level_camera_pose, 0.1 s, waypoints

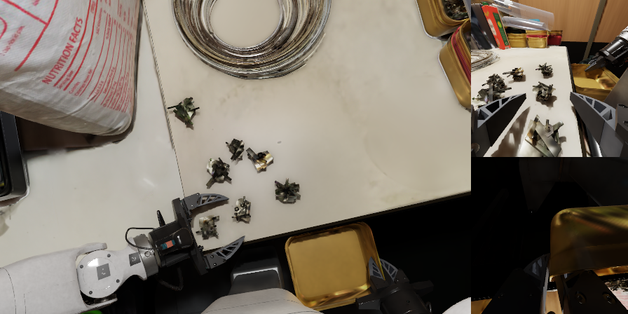R 227 885 -104, -23 75 62, -97 -11 -22, 3. L -65 818 -20, 86 37 36, 38 0 -92, 88. Camera 852, -7 99 13, 100 7 0
R557721224477575562403489478003 L484705245586537536538500408088

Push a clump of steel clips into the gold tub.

R557721224477575562403489478000 L484706245586537535538500407089
